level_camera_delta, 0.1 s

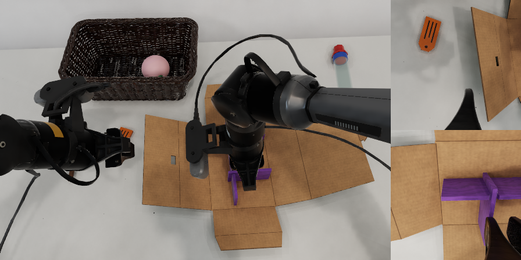R 66 556 251, 14 99 3, -3 -2 100, 16. L -157 471 239, 33 87 37, 94 -32 -8, 52. Camera 625, -4 86 50, 100 5 0

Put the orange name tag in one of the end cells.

R512486512504513506510 L488518523499509511495
